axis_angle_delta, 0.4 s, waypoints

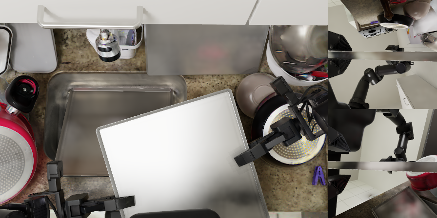R 256 -178 237, -50 85 -18, 24 -6 -97, 43. L 152 97 191, 13 -99 9, -23 6 97, 11. Camera 157 9 1266, 22 0 -98, 1 -100 0

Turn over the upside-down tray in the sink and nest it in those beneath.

right position: 0.7 -1.2 0.2; rotation: -0.51 0.82 0.25 0.3; gripper: 4.4
left position: 0.0 -0.1 0.2; rotation: -0.74 -0.56 -0.36 0.5; gripper: 0.0
